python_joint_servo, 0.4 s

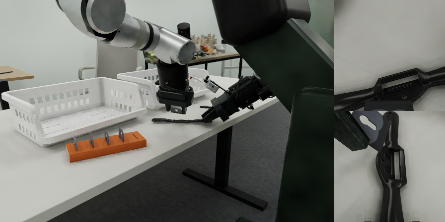R joints -22 -39 99 -89 77 53 25, 97 -65 17, 61 53 -59, 65 -76 0, 25. L joints -32 41 -79 -115 -1 53 61, 157 24 60, 27 -42 -87, -90 -43 -7, 43. Camera -387 640 307, 66 -69 -30, -73 -69 0
right.servo_j([-0.386, -0.685, 1.736, -1.545, 1.341, 0.931, 0.437])
right.gripper.move(0.025)
left.servo_j([-0.565, 0.722, -1.374, -2.001, -0.015, 0.917, 1.061])
left.gripper.move(0.043)

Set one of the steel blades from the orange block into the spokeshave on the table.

right.gripper.move(0.000)
left.servo_j([-0.405, 0.565, -1.291, -1.861, -0.222, 0.874, 0.850])
left.gripper.move(0.000)
